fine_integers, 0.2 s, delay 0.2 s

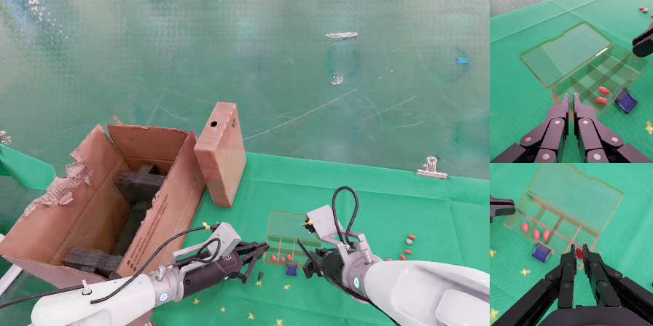R 530 16 54, 47 30 -83, 55 -84 1, 9. L 532 140 40, 64 -57 -52, -67 -75 0, 4. Camera 227 28 725, 62 24 -75, 22 -97 -12
52954,1623,5413,-27416,-8178,-8404,944,53237,13979,4044,23034,-8801,13021,439

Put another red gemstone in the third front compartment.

52906,5391,4639,-26934,-8446,-8760,0,52895,14121,3458,23148,-8867,12868,327
